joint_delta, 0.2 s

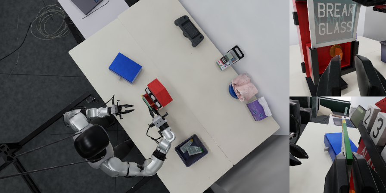R joints -68 -52 38 18 58 6 65, 330 -18 252, 4 99 -12, 99 -2 15, 5. L joints 8 27 -22 -44 -15 5 3, 254 49 178, 85 -50 16, -51 -86 1, 15. Camera 229 -99 1504, 9 12 -99, 80 -60 0

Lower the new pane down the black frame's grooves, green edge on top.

R494521508545501507527495 L500500500500500500500499
